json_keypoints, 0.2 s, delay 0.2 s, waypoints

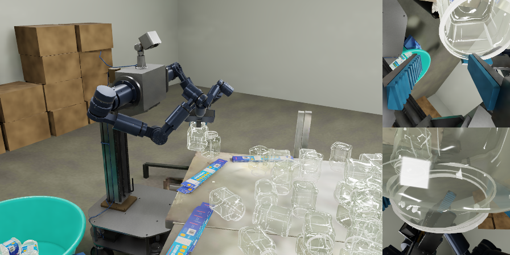R 323 44 265, -30 67 -67, -93 -36 6, 88. L 293 103 268, -21 -80 -57, 41 -60 69, 46. Camera 918 -1671 909, -33 88 -34, 94 35 0
{"right": {"points": [359.4, -37.1, 345.5, 373.3, 63.4, 261.6, 272.6, 24.2, 267.8]}, "left": {"points": [318.5, 199.0, 336.2, 306.8, 83.6, 291.1, 279.6, 123.2, 245.4]}}

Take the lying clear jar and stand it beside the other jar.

{"right": {"points": [358.8, -37.3, 345.6, 354.6, 55.9, 262.9, 291.4, 31.6, 266.5]}, "left": {"points": [329.0, 195.8, 352.5, 327.3, 88.0, 290.4, 307.6, 133.4, 247.0]}}
